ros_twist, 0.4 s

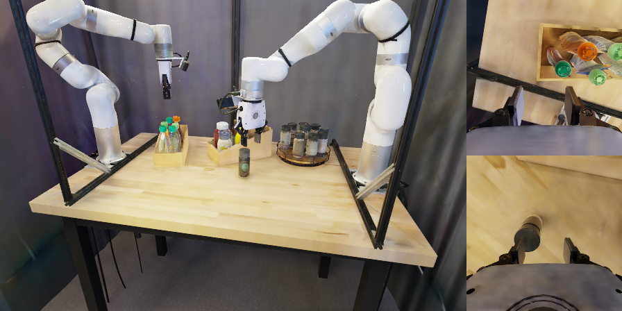R -33 -82 144, 0 0 -100, 70 -71 0, 56. L 214 345 257, 0 0 -100, -95 -31 0, 49. Camera -1010 -186 502, 91 16 -39, 17 -98 0

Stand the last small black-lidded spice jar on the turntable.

right_twist: {linear: {x: -0.026, y: 0.033, z: -0.013}, angular: {x: 0.00, y: 0.02, z: -0.17}}
right_gripper: {position: 0.057}
left_twist: {linear: {x: 0.000, y: 0.000, z: 0.000}, angular: {x: 0.00, y: 0.00, z: 0.00}}
left_gripper: {position: 0.049}
